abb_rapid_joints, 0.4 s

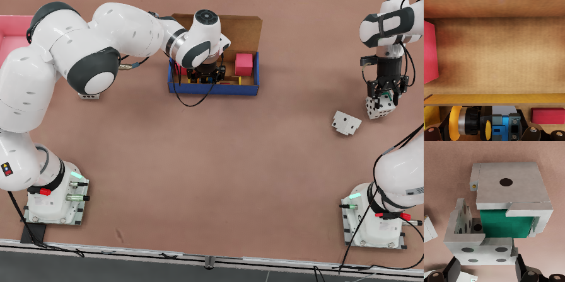R joints 4 22 -6 -125 -10 104 -12, 350 -594 84, -67 -18 -72, 26 -96 0, 67. L joints -58 38 10 -106 -10 142 -43, 432 59 21, 0 0 -100, 4 -100 0, 70. Camera -302 3 1166, 39 1 -92, 7 -100 2
T_ROB_R: MoveAbsJ [3.6,22.2,-6.3,-124.9,-9.6,103.5,-11.7], vmax, fine, tool0;
T_ROB_R: g_MoveTo 67.4;
T_ROB_L: MoveAbsJ [-58.0,38.2,9.9,-106.1,-10.4,142.4,-43.1], vmax, fine, tool0;
T_ROB_L: g_MoveTo 70.4;

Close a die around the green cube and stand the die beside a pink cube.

T_ROB_R: MoveAbsJ [4.7,23.3,-7.6,-122.5,-9.0,101.5,-11.8], vmax, fine, tool0;
T_ROB_R: g_MoveTo 27.4;
T_ROB_L: MoveAbsJ [-58.1,37.7,10.0,-106.6,-10.3,142.5,-43.1], vmax, fine, tool0;
T_ROB_L: g_MoveTo 30.4;
